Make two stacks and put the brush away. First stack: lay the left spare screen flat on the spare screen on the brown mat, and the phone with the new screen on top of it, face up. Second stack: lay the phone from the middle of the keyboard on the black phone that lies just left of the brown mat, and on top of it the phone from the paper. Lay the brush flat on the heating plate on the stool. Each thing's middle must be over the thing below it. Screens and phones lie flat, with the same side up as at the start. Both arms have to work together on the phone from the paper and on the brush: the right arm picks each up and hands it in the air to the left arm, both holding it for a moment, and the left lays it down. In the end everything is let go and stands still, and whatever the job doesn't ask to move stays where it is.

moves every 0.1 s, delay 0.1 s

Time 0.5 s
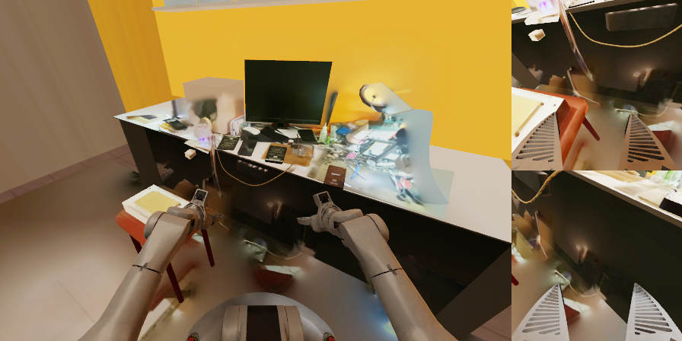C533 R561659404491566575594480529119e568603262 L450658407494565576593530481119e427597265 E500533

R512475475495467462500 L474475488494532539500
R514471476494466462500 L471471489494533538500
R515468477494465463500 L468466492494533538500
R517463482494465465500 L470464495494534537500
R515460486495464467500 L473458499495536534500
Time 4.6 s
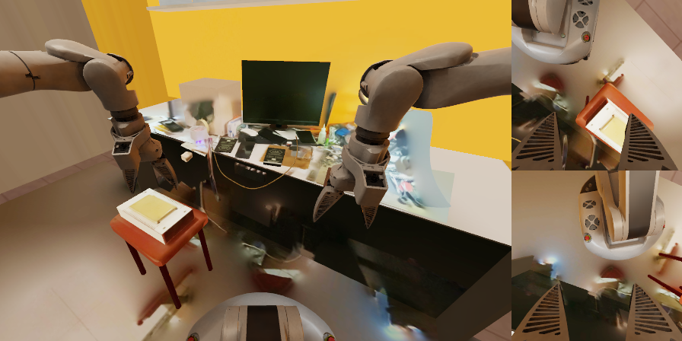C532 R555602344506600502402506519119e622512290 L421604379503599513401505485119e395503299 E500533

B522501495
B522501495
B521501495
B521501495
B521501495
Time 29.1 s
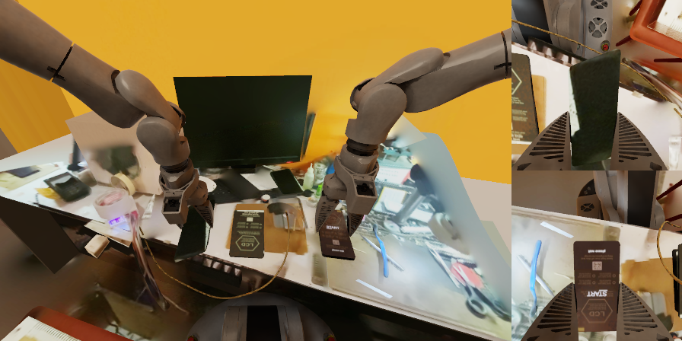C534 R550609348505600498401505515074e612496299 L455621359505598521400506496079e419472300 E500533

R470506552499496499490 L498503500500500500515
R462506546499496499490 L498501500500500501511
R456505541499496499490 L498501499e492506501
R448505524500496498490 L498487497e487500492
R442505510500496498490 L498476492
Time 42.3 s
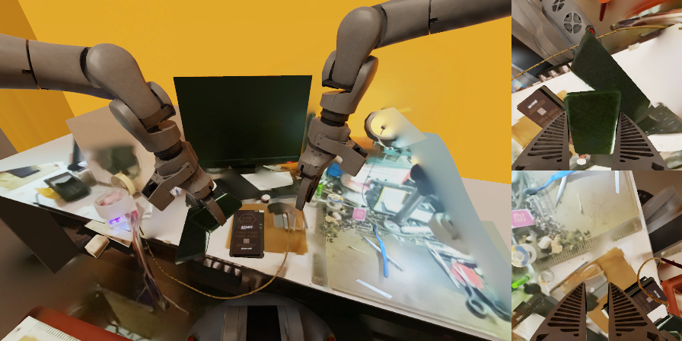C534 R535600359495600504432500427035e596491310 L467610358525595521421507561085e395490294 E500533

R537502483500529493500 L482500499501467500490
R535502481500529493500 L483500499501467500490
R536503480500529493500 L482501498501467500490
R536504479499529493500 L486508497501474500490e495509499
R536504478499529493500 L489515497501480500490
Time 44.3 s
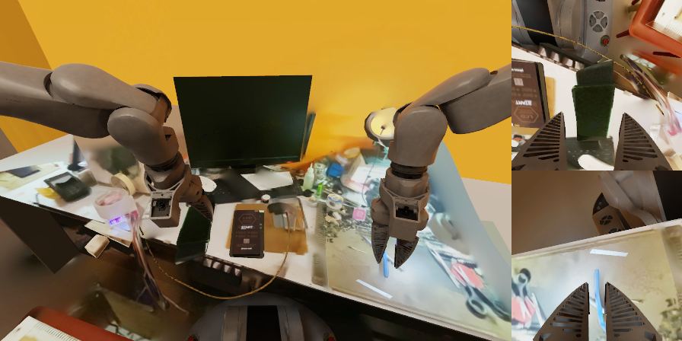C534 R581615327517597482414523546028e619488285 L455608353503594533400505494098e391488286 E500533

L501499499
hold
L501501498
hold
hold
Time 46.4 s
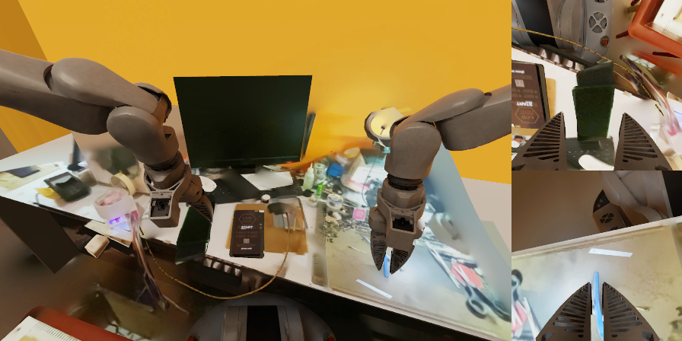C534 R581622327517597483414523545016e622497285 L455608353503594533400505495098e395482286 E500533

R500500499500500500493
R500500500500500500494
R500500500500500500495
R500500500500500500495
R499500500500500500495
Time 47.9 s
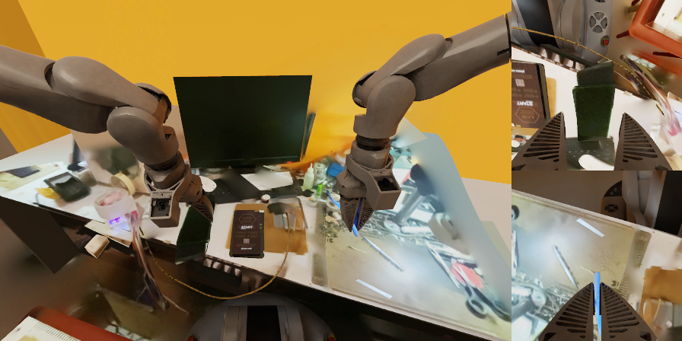C534 R561605346517599500402517496009e611490297 L455608353503594533400506494098e396480286 E500533

R462494530503468502500 L500493499500507500500
R461495527502468502500 L501485500501513499500e493494483
R459497521502468502500 L500473501503522499500
R458499517502468501500 L500465502504528498500
R454502509502468502500 L499462502504530498500
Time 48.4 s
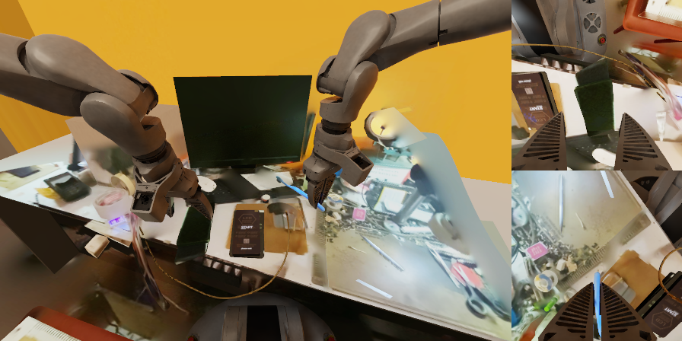C534 R539600362508598516420516442009e599495310 L456601352513594533402507518098e393479280 E500533

R452505504501469502500 L498463500504530499500
R451508498501469502500 L501468501503530499500
R450510494501468502500e480515514 L504475501502530499500
R448511491501468501500e480505509 L509490501501530499495
R442505494503467502500 L515502502501530499495
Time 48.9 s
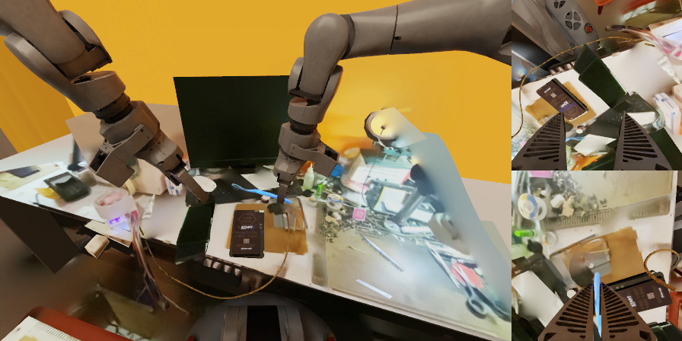C534 R515601366494597522463518409009e589505319 L460583355533590528426506567097e388481271 E500533

R444504494503469503500 L522511503500530499490
R448504495502471503500 L528514505500530499490e512496524
R462503496501479502500e487492502 L524512505501523499490e513493521
R473499499501486502500e490492501 L516508504501515499490
R486497503502493501500 L507503503500507500490
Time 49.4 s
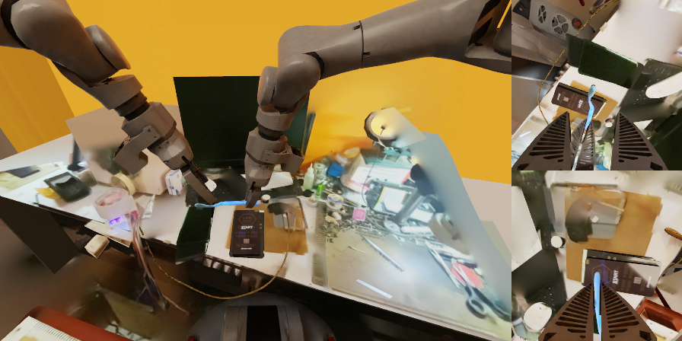C534 R492603364480596519508521403009e581504322 L470586358544589513463505593078e390482279 E500533

R495498502 L501503501500502500490
L499502500500501501490
L499502499500501501490
L499501499500500501490
L498501500500500500490
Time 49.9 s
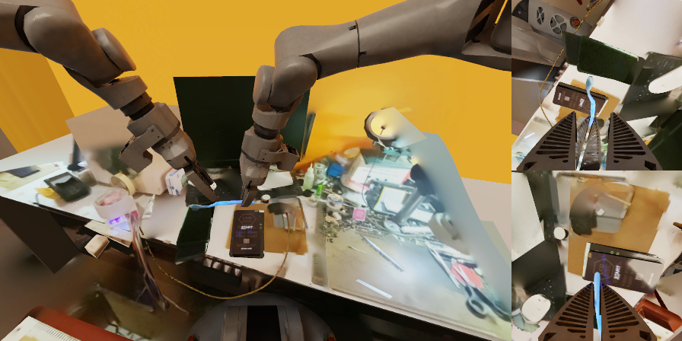C534 R490603364479596519511522403009e579503322 L471587358545589511467505594056e391482281 E500533

L499501499500500500490
L499501499500500500490
L500500500500500500491
L500500500500500500495
hold
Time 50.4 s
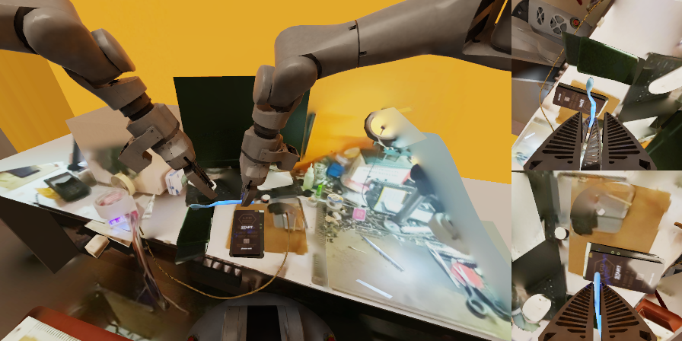C534 R490603364479596520511522403009e579503322 L471587358545589511467505594036e391482281 E500533

hold
hold
L504510502500501501500
L509520503500503502500
L511524503
L511523503
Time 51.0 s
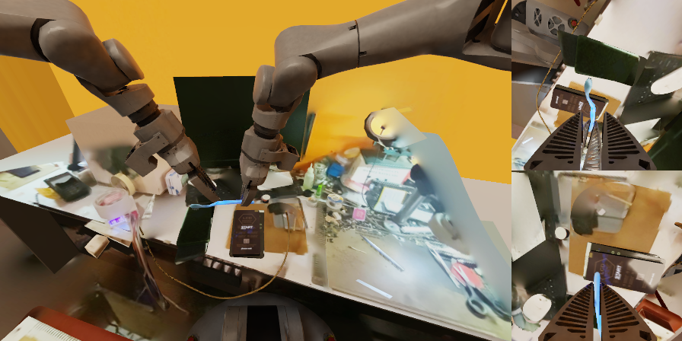C534 R490603364479596520511523403009e579503322 L473592359543590510469504595035e393482284 E500533

L509517501
L507512500
L506508501
L506507500
L504503500499500499495
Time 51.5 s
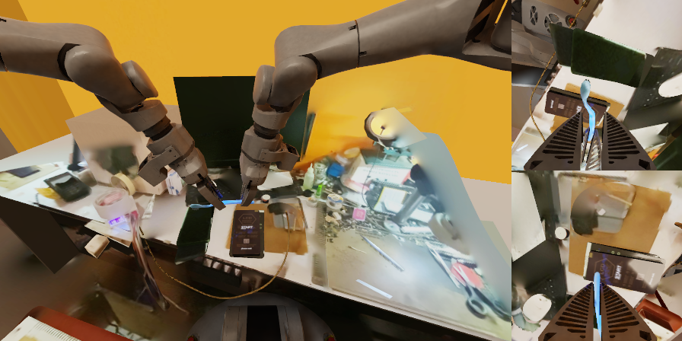C534 R490603364479596520511523403009e579503322 L476599360543590510469504595035e395484289 E500533

L503501500499500499495
L502499500500500500490
L502499499500500500490
L502499499500500500490
L501499499500500500490
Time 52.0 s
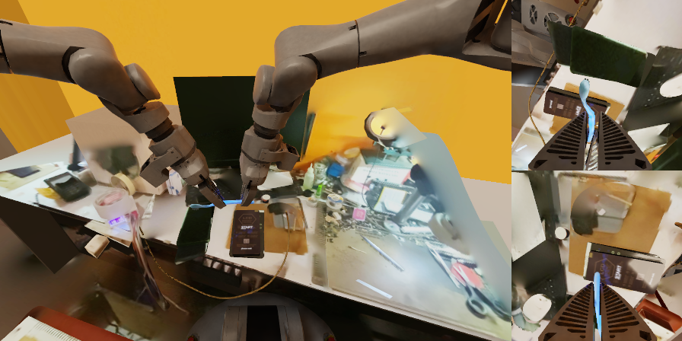C534 R490603364479596520511523403009e579503322 L476600360543590510469504595018e396484289 E500533

L501500499500500500492
L500500499500500500494
L500500500500500500495
L500500500500500500495
L500500500500500500495
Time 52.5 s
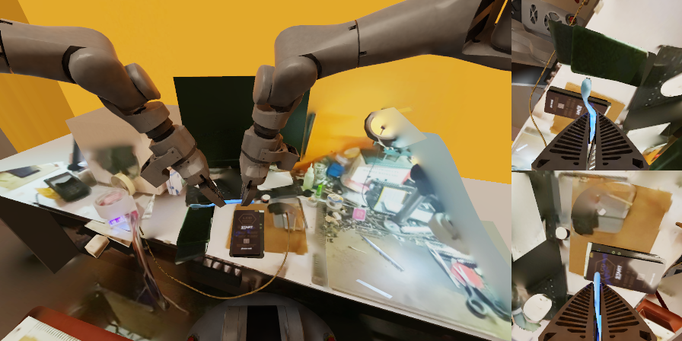C534 R490602364479596520511523403009e579503322 L477600360543590510470505595009e396484289 E500533

L500500500500500500505
hold
hold
hold
hold
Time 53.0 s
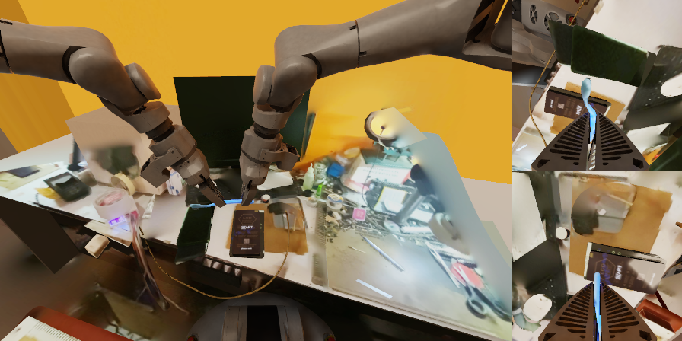C534 R490602364479596520511523403009e579503322 L477600360543590510470505595009e396484289 E500533

R500500499500500500518
R500500499500500500518
R500500499500500500512
hold
hold
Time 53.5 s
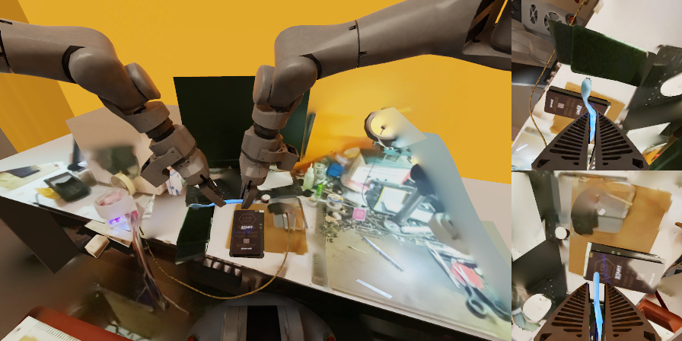C534 R490603364479596520512523403026e580502321 L477600360543590510470504595009e396484289 E500533

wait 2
R503488499
R507476497
R519470499
R529469502
R529478506 L491501496500493502500
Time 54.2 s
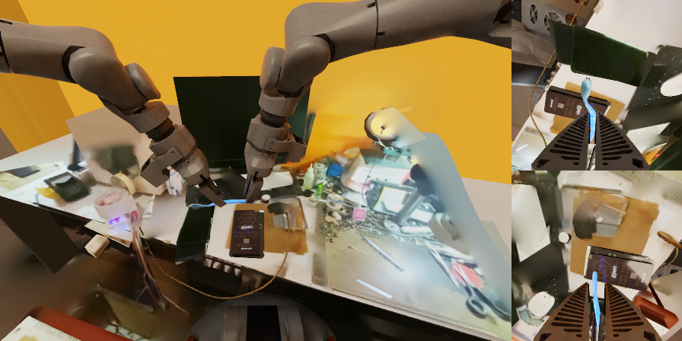C534 R495594363479596519512522403026e583498319 L477600360543590510470504595009e395484289 E500533

R523486506 L483501493500487505500
R512494503 L469500487501477509500
R503497502 L458500485502470512500
L446501479502463516500
L444501479502461517500
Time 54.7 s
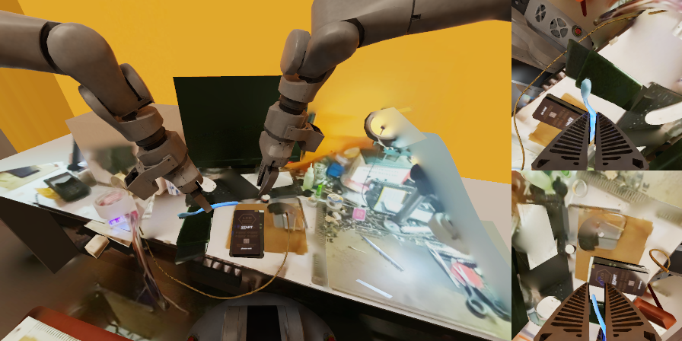C534 R502589365479596520511523403026e590495315 L465601356528594522440500580009e394482285 E500533

L453498483502468515500e508482494
L445496481503462517500e512480497
L439497479503457518500
L437497478503455519500
L443497481504458518500
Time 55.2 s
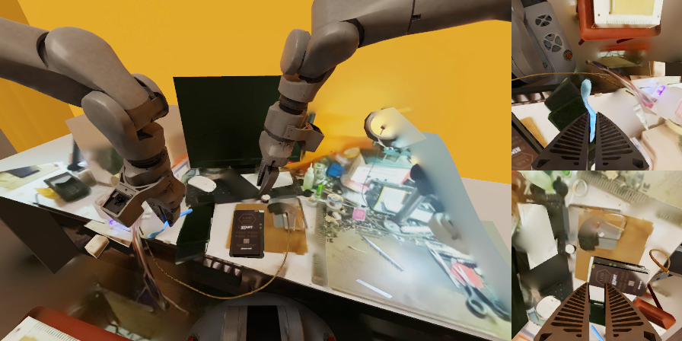C534 R502589365479596520512523403026e590495315 L440603345486595527407478529009e400475285 E500533

L446500480503459517500e540480521
L446503477502459516500e547482525
L444502482505460517500
L444507479507459516500
L446520472510461512500e522509523
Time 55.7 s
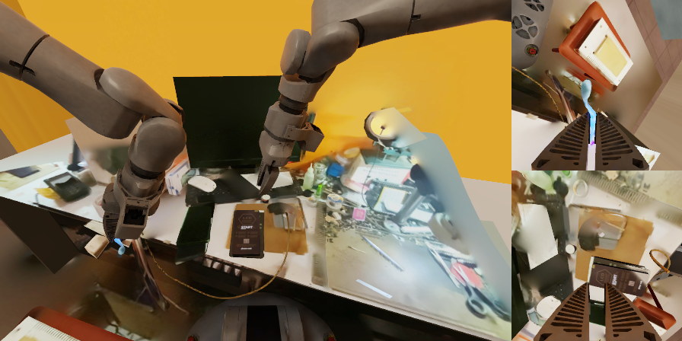C534 R502589365479596520512523403026e590495315 L411605332447584504422453459009e415470296 E500533

L448528471512464510500e511515520
L455536470515469507500
L460543469517472505500
L463547464517474503500
L464549463517475503500e468544507
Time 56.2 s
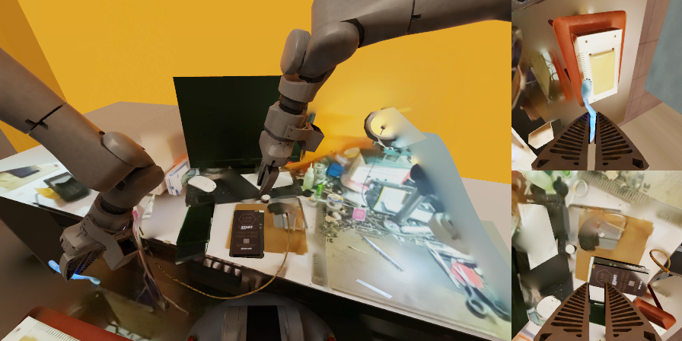C534 R502589365479596520511523403026e590495315 L386622317438578490466462414009e415481304 E500533

L465550462516475503500e463551500
L464549462515475504500
L463550459514473504500
L463550458514472504500
L465546458512473503500
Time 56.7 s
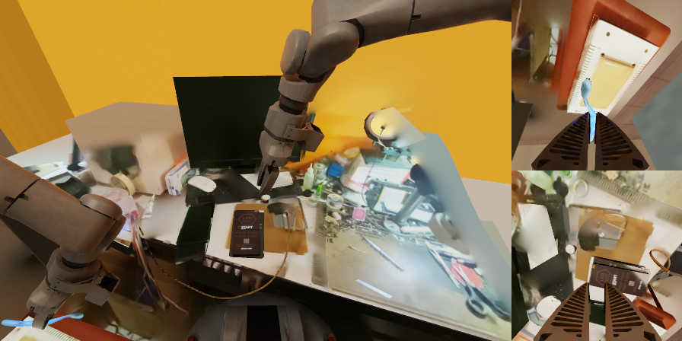C534 R502589365479596520511523403026e591495315 L369646301440579486509489401009e396506301 E500533

L467541463510476504500
L475529476507484503500e487524485
L481519479504489503500
L493509491502495501500
L495502492
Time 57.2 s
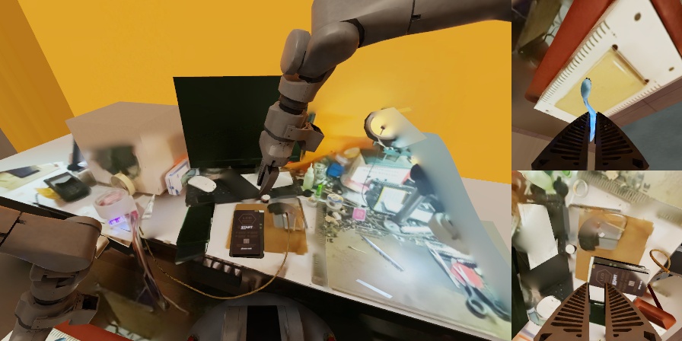C534 R502589365479596520511523403026e591495315 L358662289442579480538505408009e387520292 E500533

L497499497
L498499500
L498499501
L498499501
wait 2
L498509500500503500500
L496518499501507499500
L497524499501510499500
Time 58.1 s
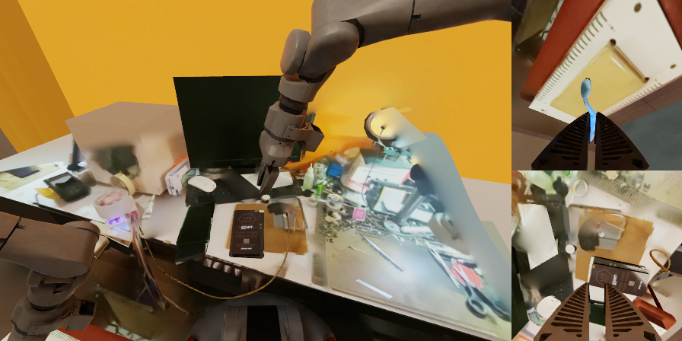C534 R502589365479596520511523403026e591495315 L357664287441579481537504407009e387522292 E500533

L500524498500509499500e506513509
L501519498500506499500e507510511
L501512498499503499500
L501509499
L501508498
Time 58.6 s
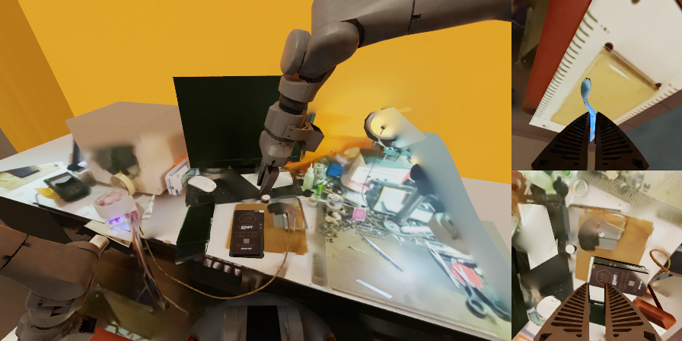C534 R502589365479596520511523403026e591495315 L356673288440579488526505404009e389527295 E500533

L502505498500500500524
L502503498500500500524
L501501497500500500515
L500500498
hold
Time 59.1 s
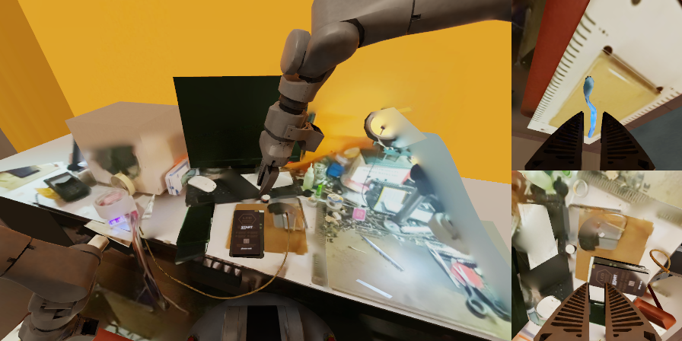C534 R502589365479596520511523403026e591495315 L356675288440579488526505404032e389528295 E500533

hold
hold
L506492500
L511485502
L515477507e502483504
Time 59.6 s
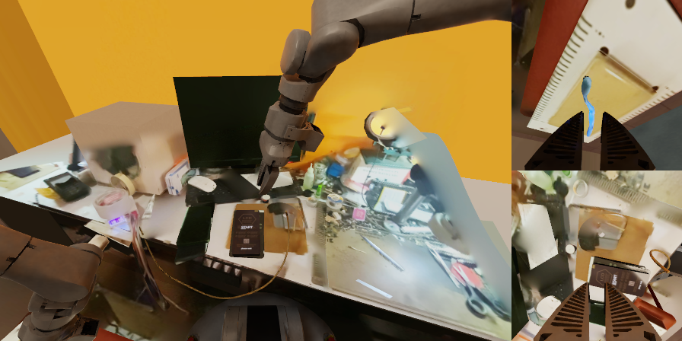C534 R502589365479596520511523403026e591495315 L358673287440579487526504404032e389527295 E500533

L518473508e503480505
L515477513
L510483510
L505491505
L501497504
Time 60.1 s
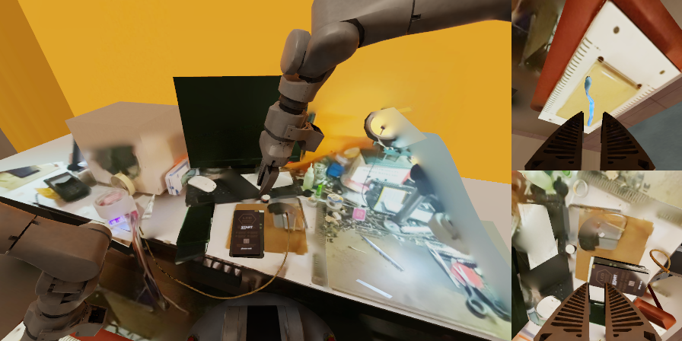C534 R502589365479596520511523403026e591495315 L364663289441579487527504404032e390521296 E500533

hold
hold
hold
hold
hold
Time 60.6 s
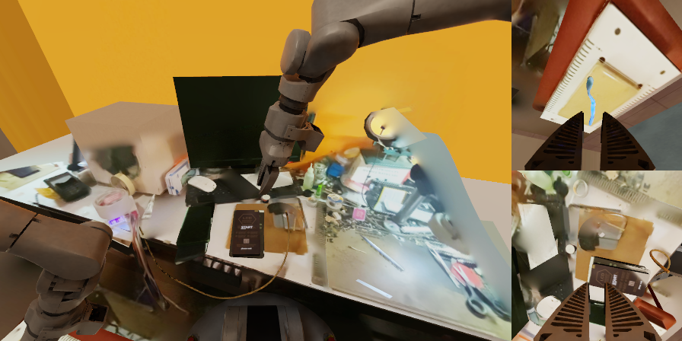C534 R502589365479596520511523403026e591495315 L365663290440579488526505404032e390520297 E500533

hold
hold
hold
hold
hold
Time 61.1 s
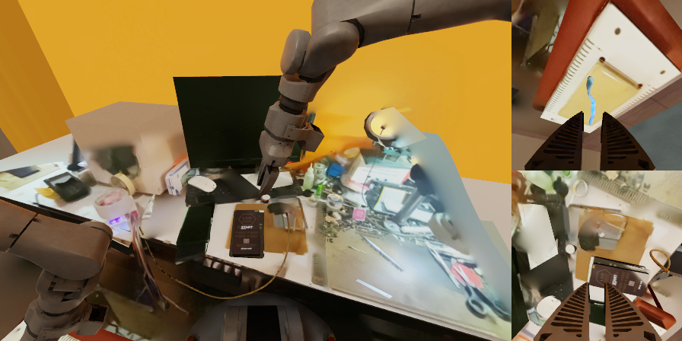C534 R502589365479596520512523403026e591495315 L365662290440579488526505404032e390520297 E500533

hold
hold
hold
hold
hold
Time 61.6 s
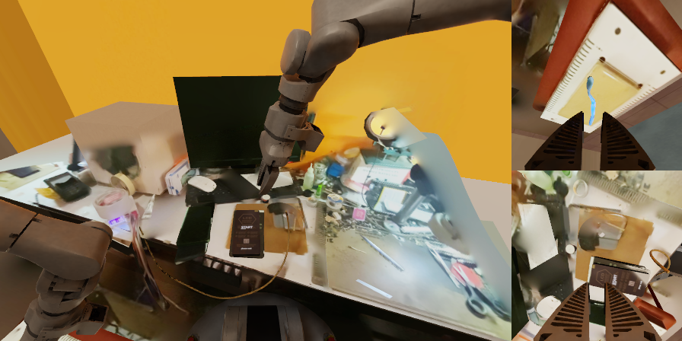C534 R502589365479596520511523403026e591495315 L365662290440579488526505404032e390520297 E500533

done
